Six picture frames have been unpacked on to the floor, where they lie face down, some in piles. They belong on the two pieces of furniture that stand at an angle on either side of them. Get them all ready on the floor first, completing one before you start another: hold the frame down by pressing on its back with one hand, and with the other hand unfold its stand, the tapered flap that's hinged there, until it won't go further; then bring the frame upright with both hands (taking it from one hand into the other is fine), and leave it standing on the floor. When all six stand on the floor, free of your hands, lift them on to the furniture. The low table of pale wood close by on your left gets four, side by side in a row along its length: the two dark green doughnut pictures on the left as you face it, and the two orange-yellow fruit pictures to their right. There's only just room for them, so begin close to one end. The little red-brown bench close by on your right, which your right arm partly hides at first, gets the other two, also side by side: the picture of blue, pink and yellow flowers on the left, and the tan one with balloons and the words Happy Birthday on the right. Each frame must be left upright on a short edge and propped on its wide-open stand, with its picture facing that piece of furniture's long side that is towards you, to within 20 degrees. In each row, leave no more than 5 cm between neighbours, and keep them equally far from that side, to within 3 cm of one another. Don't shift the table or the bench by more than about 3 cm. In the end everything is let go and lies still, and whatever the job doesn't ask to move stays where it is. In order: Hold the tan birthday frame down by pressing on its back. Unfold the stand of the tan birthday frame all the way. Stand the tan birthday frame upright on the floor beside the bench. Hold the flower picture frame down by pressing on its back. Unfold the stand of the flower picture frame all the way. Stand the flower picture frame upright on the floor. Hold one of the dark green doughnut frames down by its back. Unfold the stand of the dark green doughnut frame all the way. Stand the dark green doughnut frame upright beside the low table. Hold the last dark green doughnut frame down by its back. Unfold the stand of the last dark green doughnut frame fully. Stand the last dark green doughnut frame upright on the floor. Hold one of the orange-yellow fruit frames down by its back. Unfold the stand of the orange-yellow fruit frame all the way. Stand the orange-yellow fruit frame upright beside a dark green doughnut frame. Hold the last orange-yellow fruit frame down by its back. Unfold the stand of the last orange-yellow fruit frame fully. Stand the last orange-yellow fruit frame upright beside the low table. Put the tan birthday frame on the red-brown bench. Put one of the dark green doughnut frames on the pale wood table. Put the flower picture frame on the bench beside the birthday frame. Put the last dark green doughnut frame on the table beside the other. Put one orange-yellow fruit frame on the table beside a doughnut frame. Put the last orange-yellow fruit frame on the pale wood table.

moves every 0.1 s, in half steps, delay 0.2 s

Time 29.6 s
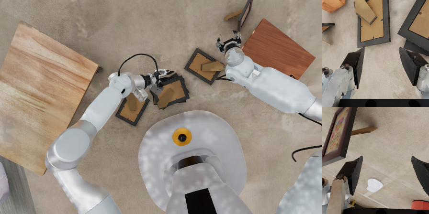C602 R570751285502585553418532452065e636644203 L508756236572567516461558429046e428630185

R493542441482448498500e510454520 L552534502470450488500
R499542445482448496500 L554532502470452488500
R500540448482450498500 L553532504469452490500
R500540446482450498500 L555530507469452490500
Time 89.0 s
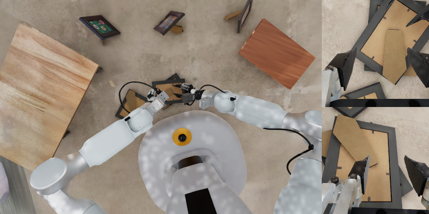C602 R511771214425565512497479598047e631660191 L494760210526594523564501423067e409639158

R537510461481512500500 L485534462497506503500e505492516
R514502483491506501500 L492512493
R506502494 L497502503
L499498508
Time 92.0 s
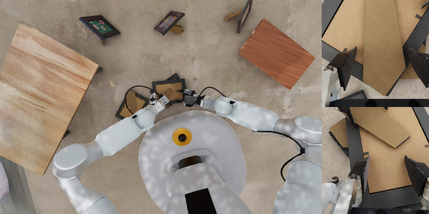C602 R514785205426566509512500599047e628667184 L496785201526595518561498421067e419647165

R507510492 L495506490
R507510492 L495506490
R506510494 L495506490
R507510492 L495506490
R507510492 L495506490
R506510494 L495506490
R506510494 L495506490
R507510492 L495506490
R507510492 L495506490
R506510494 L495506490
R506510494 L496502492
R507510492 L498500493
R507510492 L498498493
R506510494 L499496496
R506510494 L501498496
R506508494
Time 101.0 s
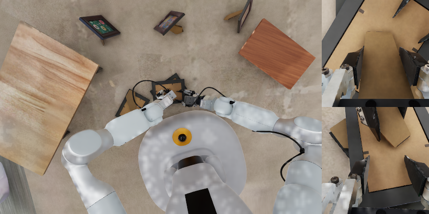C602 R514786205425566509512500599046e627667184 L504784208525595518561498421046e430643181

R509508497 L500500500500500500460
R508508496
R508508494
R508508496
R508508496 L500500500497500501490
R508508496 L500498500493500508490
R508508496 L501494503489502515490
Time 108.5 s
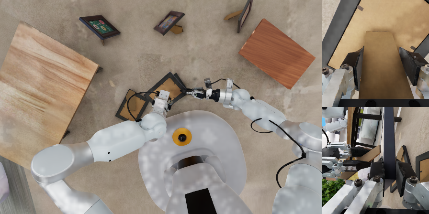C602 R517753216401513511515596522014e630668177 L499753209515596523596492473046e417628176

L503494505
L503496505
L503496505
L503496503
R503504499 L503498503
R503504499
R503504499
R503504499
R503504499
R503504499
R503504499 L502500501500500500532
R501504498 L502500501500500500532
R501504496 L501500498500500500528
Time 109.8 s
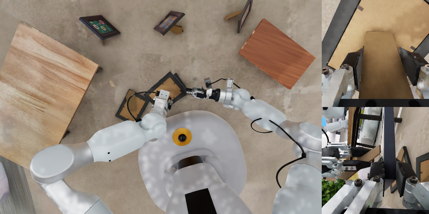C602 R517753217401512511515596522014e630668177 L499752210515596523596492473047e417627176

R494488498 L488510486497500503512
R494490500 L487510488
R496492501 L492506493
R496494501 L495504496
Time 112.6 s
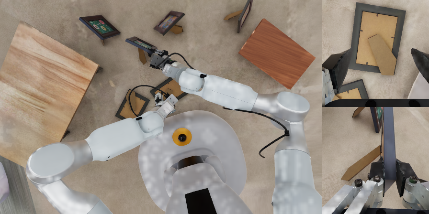C602 R474748268438563547542476588013e602665208 L504751207524595518569497428077e419620181

R498528512505500497490
R506520508
R509516505
R506510502
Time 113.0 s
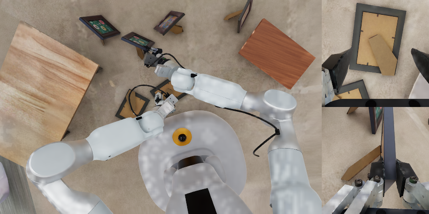C602 R471753271441563550539468586013e594666209 L504751207524595519569497427077e420619182

R508510502e501508490
R508510502e501508490
R508508502
R508508501
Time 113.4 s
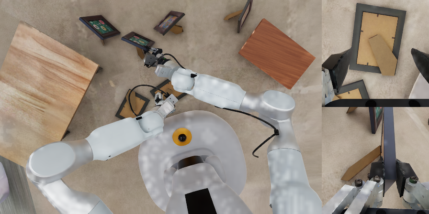C602 R470753271440562551539467586013e594667208 L504751207524595519569497427077e420619183

R510510501
R510510501
R508508501
R508508501
R508508501
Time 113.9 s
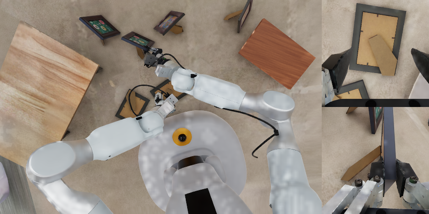C602 R470753271440562551539467586013e594668208 L504751207524595519569497427077e420619183

R508508501
R508508501
R508508502
R508508502
R508508501
R508508501
R508508501
R506506500501500498540 L498500499500502500468
R504504499501500498540 L494502498501504498468
R501496498500500500540 L488502498503508499476
R492482498501500503531 L482504496503510499492
R494456486501500503518 L482506496501512496500
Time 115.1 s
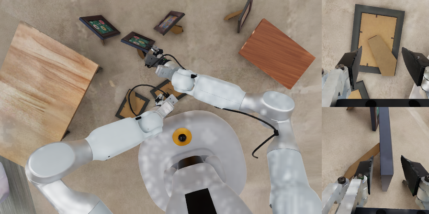C602 R471755271441563551539467586043e594668208 L504751207525595518567497426050e420618183

R497434476501500503509 L480510496501514496500
R507418458500494500500 L475518498503518497500
R516416444499488497500 L471526497504522495500
R532444424499470489500 L469530499504522495500
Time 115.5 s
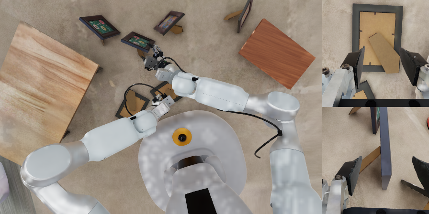C602 R472748266441563550538467586067e599666208 L501752206530594517559496419046e418616182

R546476408500454481500 L468532500503520497500
R561502408500448475500 L473530500503520497500
R557510413500448473500 L475532498503520497500
R549516419502448473500 L476532497501518496500
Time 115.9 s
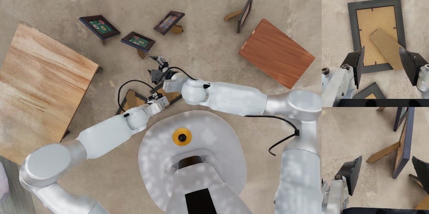C602 R480741249438571534513467593067e611657212 L497758206537592514545496411046e418616181

R544520422502448475500 L475532498501518496500
R541526425500448475500 L475530498503520497500
R538530426500448475500 L475530498503520497500
R531536430500446475500 L475528498503520497500e499520496
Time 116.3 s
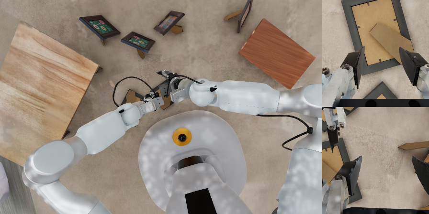C602 R491747230445583510471470591067e614646219 L493763206542590510531496405046e419618182

R530544432500446475500 L475528498503520497500e500522494
R524554436500448475500 L477528499502518494500
R522562436500446473500 L477528501501518496500
R517572440500448475500 L477528501503518497500
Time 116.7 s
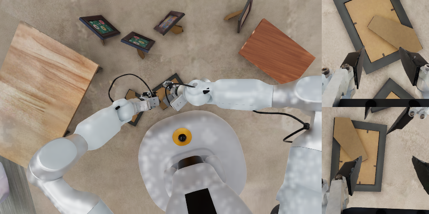C602 R500757214463592490434481573067e605641226 L489768206547588506516498401046e420621182

R511578445499450477500 L481526500503518497500
R508564463500464481500 L482522496503514499500
R499544477502476488500 L488516498500510500500
R497520491501488496500e477516493 L494508498
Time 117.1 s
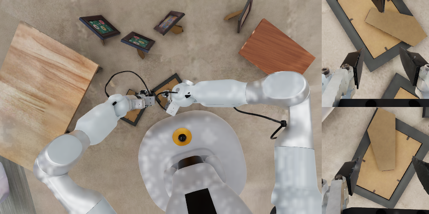C602 R504771202485597479411496546067e587643229 L486773206551586501504499400046e422625182

R497506497e497510495 L498504499
R496498501
R496496501 L501502496
R496496501 L501502496
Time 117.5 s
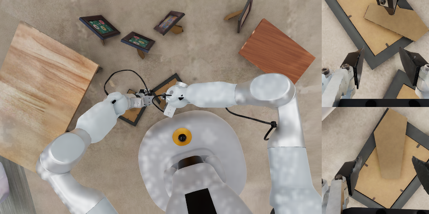C602 R505776200490597479408499539067e581645228 L484774206550586500501499400046e423626183

R496496501
R496498501
hold
hold
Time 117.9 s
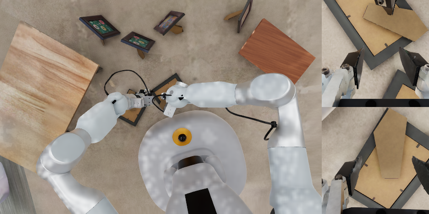C602 R505776200490597479408499539067e580646228 L485774206550586499500499400046e423627183

hold
R493510496 L504510501
R488522492500502500500 L509522505
R481544481500506500500 L517542507
R476560476498506499500 L518554510
R486556479 L511550506
R495546488e493542470 L503540505e511542487
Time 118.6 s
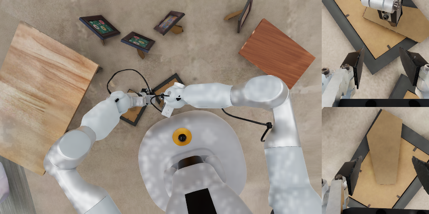C602 R501781198489597480409498540067e578649226 L487780207550586499500499400046e426632183

R501532496e505532477 L499526504e501530484
R502522492 L499516504
R506514495 L494512498
R508510496 L494510494
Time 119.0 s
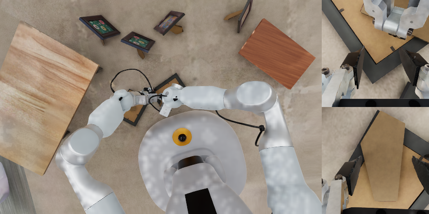C602 R500789197489597479409499541067e575656221 L488788207551586499500499400046e429640182

R509508497 L497510491
R511508497 L494508492
R511508497e516512490 L492508493
R509508497e516514490 L492508491
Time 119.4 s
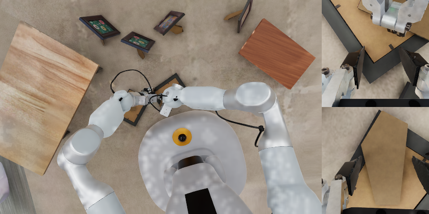C602 R500790196489597479409499541067e575657220 L488789206551586499500499400046e429641181

R509506497 L492508491
R511506497 L492508491
R511506497 L492508491
R511506497 L492508491
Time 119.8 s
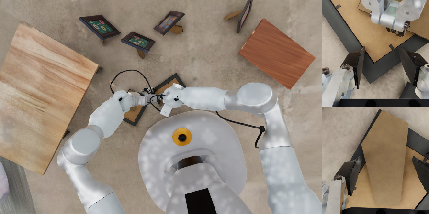C602 R500790196489597479409498541068e577658219 L488789206551586500500499400046e429641181

R509506497 L492508491
R509506497 L492508491
R509506497 L492508491
R509506497 L492508491
R509506497 L492508491
R509506497 L492508491
R509506497 L492508491
R509506497 L492508491
R509506497 L492508491
R509504499 L492508491
R506500500 L492508491
R506498500 L492508491
R504496499 L492508491
L492508491
Re508504496 L492508491
Re508504496 L492508491
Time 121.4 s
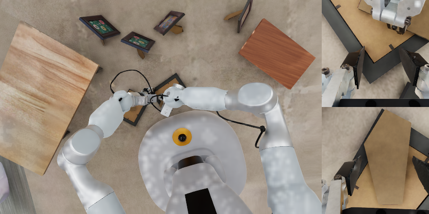C602 R501790196489597479409499541068e577658219 L488789206551586500500499400046e429641181

L492508491
L492508491
L492508491
L492508491
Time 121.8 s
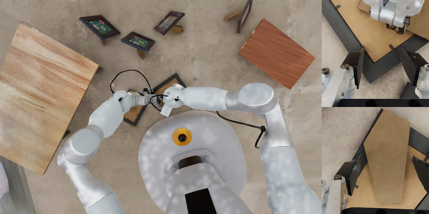C602 R501790196489597479409499541068e578659219 L488789206551586500500499400046e429641181

L492508491
L492508491
L492508491
L492508491
L492508491
L492508491
R500500500500502500460 L492508491
R500500500500502500460 L492508491
R500500500500500500460 L492508491
R500500500500500500460 L492508491
R500500500500500500460 L492508491
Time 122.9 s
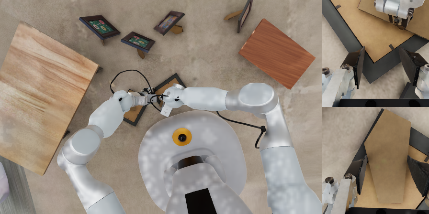C602 R501790196489597479409499542054e578659219 L488789206551586500500499400046e429641181

R500500500500500500460 L492508491
R500498500499500502490 L492508491
R499496502497500503490 L492508491
R499488502490500505490 L492508491
R501480503483500507490 L492508493
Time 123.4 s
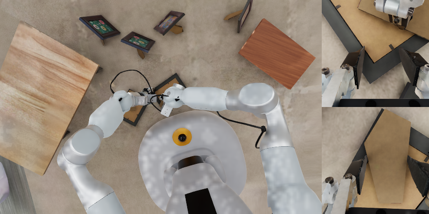C602 R501790196489597478409499542054e579659219 L488789206551586500500499400046e429641181

R501476504481500509490 L492508493
R502474507481500509490 L492508493
R501476509481502509490e524500497 L492508493
R503476511480502510490e520504496 L492508493
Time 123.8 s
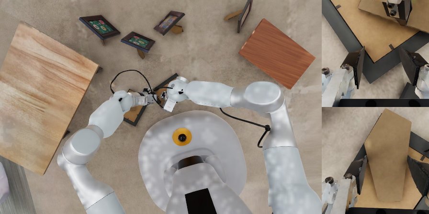C602 R501786197484593467409499541054e582658220 L488789206552586500500499400046e429642181

R503480511481502509490 L492508493
R503482511483502507490 L490508493
R501486509487502507490 L490508493
R502490507492502504490 L492508493
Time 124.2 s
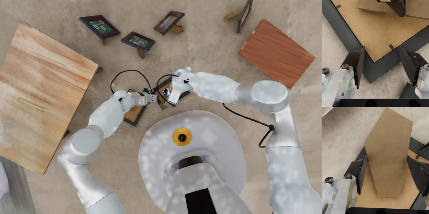C602 R502782198478586455409499542054e585657219 L488789206552586499500499400046e429642181

R501496504 L490508493
L490508493
L490508493
L490508493
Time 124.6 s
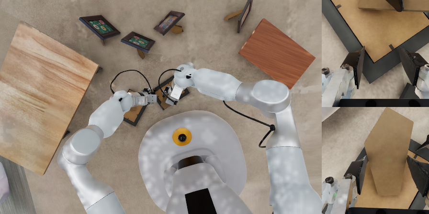C602 R502780199476584451409498542054e586657219 L488789206552586500500499400046e429642181

L490508493
L490508493
L490508493
L490508493
L490508493
L490508493
L490508493
L490508493
L490508493
R500500500500500500517 L490508493
R500500500500500500517 L490508493
R500500500500500500515 L490508493
R501500498500498500506 L490508493
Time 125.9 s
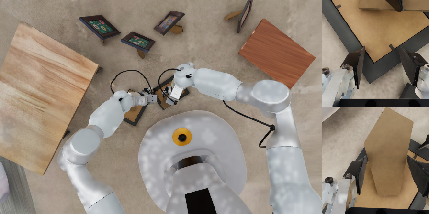C602 R502780199476584451409499542059e586657219 L488789206552586500500499400046e429642181

L490508493
L490508493
L490508493
L490508493
R501504503503500499500 L490508493
R503508505508500496500 L490508493
R505520510519500491500 L490508493
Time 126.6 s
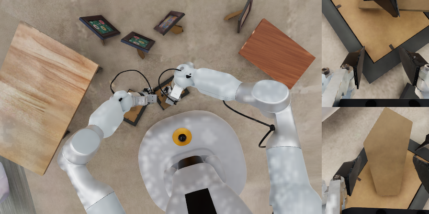C602 R502780199476584451409499542069e586657219 L488789206552586500500499400046e429642181

R506530514529500488500 L490508493
R505532510531500487500 L490508493
R503530509530500486500 L490508493
R501520503520498490500 L490508493
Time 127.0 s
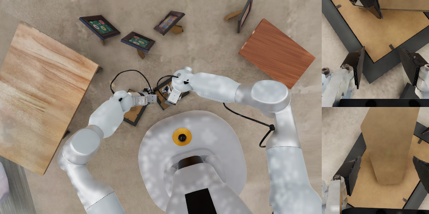C602 R504786203482592466410499543069e585657220 L488789206552586500500499400046e429642181

R500512500513498493500 L490508493
R500506500507500498500e501510492 L490508493
R497502495e504508493 L490508493
R500500494 L490508493
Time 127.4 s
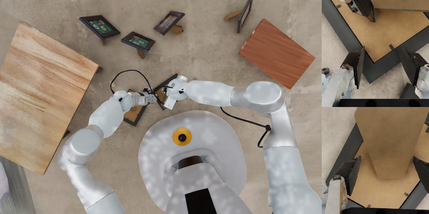C602 R505789205489597479410499543069e582658219 L488789206552586500500499400046e429642181

R501500496 L490508493
L490508493
L490508493
L490508493
L490508493
L490508493
L490508493
L490508493
L490508493
L490508493
R500500500500500500460 L490508493
R500500500500500500460 L490508493
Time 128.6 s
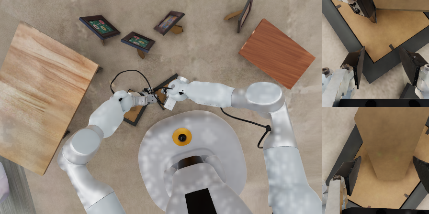C602 R505790205489597480410499543069e583658219 L488789206552586500500499400046e429642181

R500500500500500500460 L490508493
R503500499498498499460 L490508493
R503500499498498499460 L490508493
R503502499500500500460 L490508493
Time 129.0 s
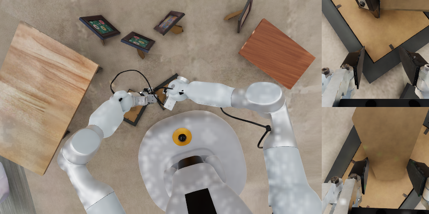C602 R505789205488597480410498543047e583658219 L488789206552586500500499400046e429642181

L490508493
L490508493
R500500500497500501490 L490508493
R500500500496500501490 L490508493
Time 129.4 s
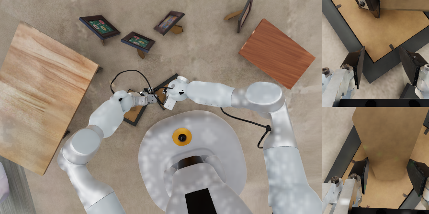C602 R505789205488597479410498543046e583658219 L488789206552586500500499400046e429642181

R502496501488500505490 L490508493
R502494501481500509490 L490508493
R501492503478500510490 L489508494
R501492504478500510490 L489508494
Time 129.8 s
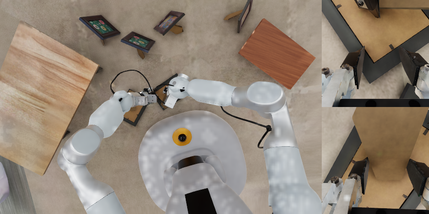C602 R505789205486595474410498543046e583658219 L488789206552586499500499400046e429642181

R501494504477500512490 L489508494
R501494504477502512490 L489508494
R501494504481502509490 L484496497
R500496506483502507490 L480484498e476484490
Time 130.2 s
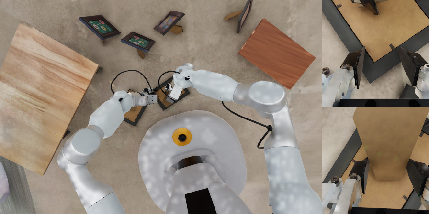C602 R505788205479589459409498542046e584659218 L489789206552585499500499400045e429641180

R498498508492502504490 L473450504e457456489
R495500509 L482420511
R504474508503492499490e513492506 L491412520498496493500
R515448511505484497490e524476518 L498418518493494489500
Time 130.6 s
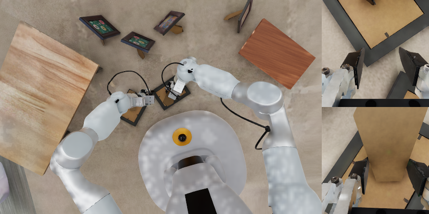C602 R506787205476584451410499543046e583660218 L484783205550587499500499400045e424637179

R519416521508476496490 L505424523488492486500
R523396526510468495490 L511426531486490483500
R526390529512466495490 L511428537486488483500
R529392528513464493490 L507430538485488483500e482492484
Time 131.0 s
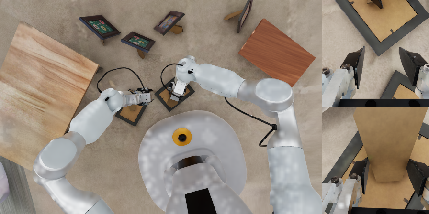C602 R512777206487586451405503530046e587655221 L484767208557582495504491400045e418627178

R537396529513460492490 L510428543483488480500e486500485
R538398531515458492490e513434533 L511428545481486479500
R544400535515456492490e507428532 L515430545480484477500
R548404534516452490490 L517432547478484476500
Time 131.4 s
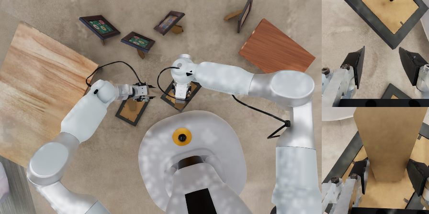C602 R521757210507590457401509504046e590641229 L487753215569572489510477403045e416625176

R553408538518448489490 L525436548476484476500
R554410536516448488490 L531436548477484474500
R558416537517446486490e481398527 L542442547477482474500e518538502
R559424540519444487490e475392526 L549446545475482473500e521542500
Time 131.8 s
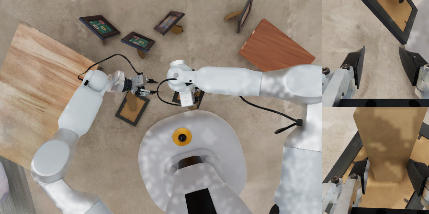C602 R533739216528592473406520471046e591628235 L492738223582556486514458411045e418628177

R562430543519442485490 L562446543474482471500
R561436538517444485490 L568448543475482473500
R559450531517446486490e483426507 L574450538475484473500
R559458531517448486490e479422506 L580448534476484471500
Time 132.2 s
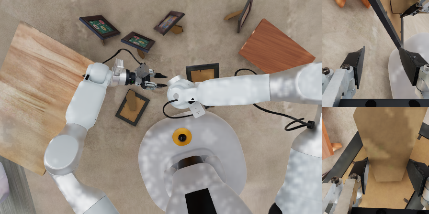C602 R546725223544590499427535441046e588611238 L503727231593536488514438423045e422636178

R559462533516450484490 L582450532477484474500
R554468530513452485490 L579450529478486476500
R536480518509466490490e477454499 L560462523485490483500e514528494
R526488510506478494490e466450500 L543476511491494489500e509524490
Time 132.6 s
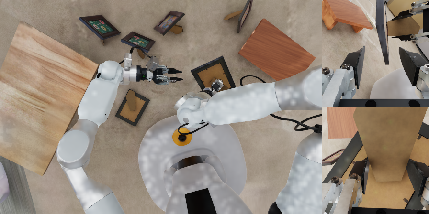C602 R558718229548584526456549425046e586600239 L519717238599516495509423437045e428642179

R508488513505488497490 L518488508495496494500
R502492507 L505494504
R494496505
R494498505
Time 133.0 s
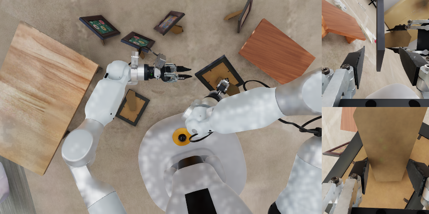C602 R563716231547581536468553422046e583594239 L526713240600509498506419442045e430645179

R494498505
R494498505
R497498503
R497498503
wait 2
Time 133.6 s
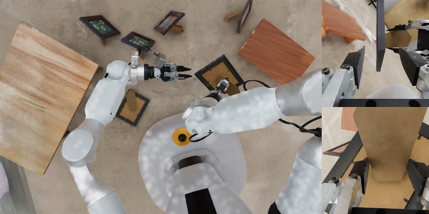C602 R563715231547581536468553422046e583594239 L526712241600509498506419442045e430646179

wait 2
L511498499
L520498498499500502500
L542500494499498502500
L554498494
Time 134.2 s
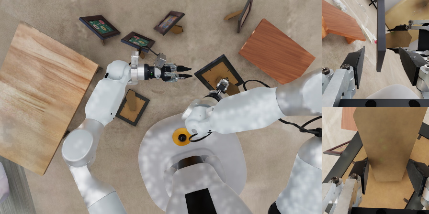C602 R563715231547581536468553422046e583594239 L527713241600509498506419442045e430646179

L557498493
L552500493500500500500
L537502497e508514496
L524500497e506514495
